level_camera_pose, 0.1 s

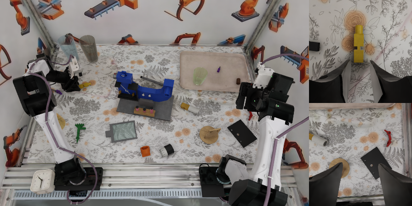R 377 720 416, 5 71 71, 100 0 -8, 63. L -381 929 621, 64 71 30, 43 -1 -90, 32. Camera 954, 2 87 49, 100 -2 0
R594680354505571571600500492063 L405732405564571530543499410032

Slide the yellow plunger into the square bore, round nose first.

R595680354505571570600501492062 L406734407564571529541501409032
